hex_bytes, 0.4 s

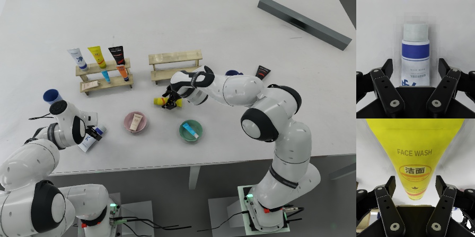R -102 1125 667, -65 76 1, -1 0 -100, 69. L -450 1115 473, 6 99 10, 77 2 -64, 73. Camera 1143, -2 89 45, 100 2 0

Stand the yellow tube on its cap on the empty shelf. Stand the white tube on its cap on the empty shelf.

7FC80380180080080040D7FE8057FF800800800381
